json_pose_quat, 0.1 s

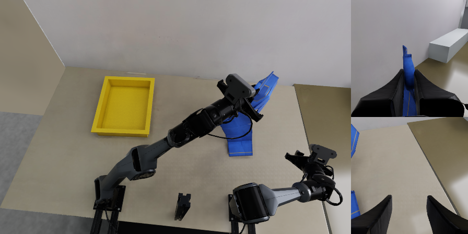R 193 -496 230, 72 -26 -65, -33 -94 1, 45. L 274 -204 519, 67 -73 -12, -74 -67 2, 12. Camera -139 12 1032, 50 3 -87, 9 -100 2
{"right": {"position": [0.193, -0.496, 0.230], "rotation": [0.074, 0.895, -0.150, 0.413], "gripper": 0.045}, "left": {"position": [0.274, -0.204, 0.519], "rotation": [0.276, 0.686, -0.294, 0.605], "gripper": 0.012}}

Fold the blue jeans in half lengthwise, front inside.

{"right": {"position": [0.194, -0.496, 0.231], "rotation": [0.071, 0.895, -0.149, 0.415]}, "left": {"position": [0.270, -0.197, 0.532], "rotation": [0.282, 0.678, -0.289, 0.615], "gripper": 0.000}}
